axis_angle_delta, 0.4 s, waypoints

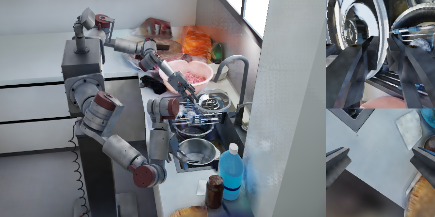R 334 -422 316, 31 5 -95, 63 -76 17, 82. L 529 121 290, 63 -13 -77, -76 14 -64, 11. Camera 110 -1551 1405, 11 82 -56, 99 -14 0

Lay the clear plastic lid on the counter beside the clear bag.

right position: 5.7 15.6 2.4; rotation: 0.86 -0.30 0.42 10.3
left position: -11.8 -11.4 -0.1; rotation: 0.02 0.02 -1.00 21.6; gripper: 0.0
